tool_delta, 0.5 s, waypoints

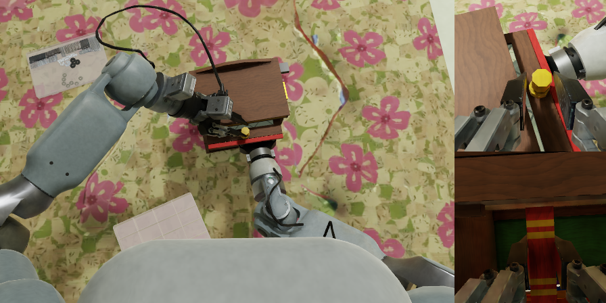R 56 1036 382, -18 26 95, -98 0 -18, 21. L 37 928 297, 74 66 -11, -14 -1 -99, 25. Camera 1200, 0 97 26, 100 0 0

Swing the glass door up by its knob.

R502502504501500500479 L500500500500500500499
